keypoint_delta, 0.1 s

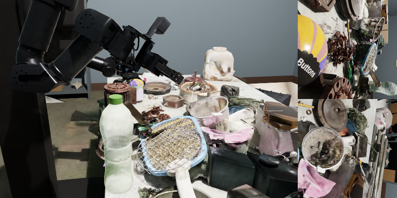R 88 220 788, 75 58 32, 40 -2 -92, 107. L -65 408 1258, 34 31 -89, -93 0 -36, 85. Camera 476, 0 34 94, 100 -1 0

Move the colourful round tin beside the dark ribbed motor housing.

L501504499538500515461499486
